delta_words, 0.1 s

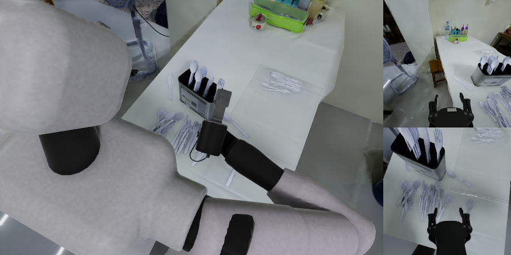R 74 723 398, 10 89 45, 95 5 -30, 70. L -252 693 704, 55 59 59, 75 -3 -66, 70. Camera 839, 0 85 52, 100 0 0

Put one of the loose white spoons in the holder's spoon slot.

R left 2 up 1 tipnear 1 cw 2 tipright 1
